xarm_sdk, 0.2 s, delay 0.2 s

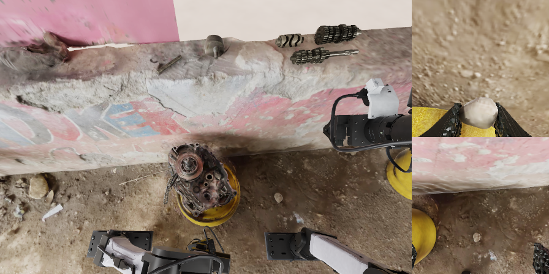R 276 -344 560, 50 -1 -87, 1 -100 2, 94. L -15 21 54, 15 -4 -99, -24 97 -8, 28. Camera 51 1 966, 45 2 -89, 1 -100 -1
right.set_servo_cartesian([275.8, -343.6, 560.0, 178.8, -29.7, 1.1])
right.set_gripper_position(850)
left.set_servo_cartesian([-14.6, 20.8, 53.9, -175.6, 8.1, -165.5])
left.set_gripper_position(251)

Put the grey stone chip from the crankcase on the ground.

right.set_servo_cartesian([275.7, -343.5, 560.0, 178.8, -29.7, 1.1])
left.set_servo_cartesian([-13.9, 3.5, 31.5, -173.9, 6.4, -164.7])
left.set_gripper_position(209)
